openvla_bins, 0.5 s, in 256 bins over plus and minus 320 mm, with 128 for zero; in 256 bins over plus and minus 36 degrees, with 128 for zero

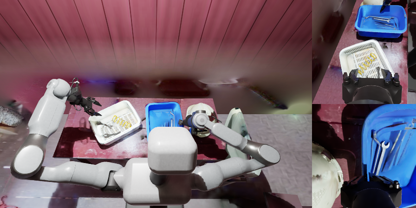R 170 142 1215, -26 16 95, -97 -5 -25, 8. L -347 40 1036, 48 38 80, 20 83 -51, 71. Camera 1178, 2 -54 -84

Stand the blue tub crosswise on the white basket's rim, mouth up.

123 117 117 128 121 121 0 128 128 128 128 128 128 205
